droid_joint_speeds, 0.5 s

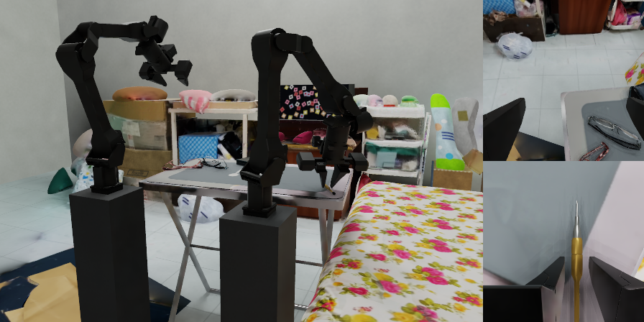R joints -33 91 46 -36 -18 -60, 257 -334 16, 28 18 -94, 48 -88 -3, 20. L joints -1 69 75 -44 0 0, 354 227 293, 78 -1 -62, -1 -100 1, 86. Camera -792 -541 294, 89 40 -20, 41 -91 0

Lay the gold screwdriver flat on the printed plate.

[0.00, 0.00, 0.00, 0.00, 0.00, 0.00, 1.00, 0.00, 0.00, 0.00, 0.00, 0.00, 0.00, 0.00]
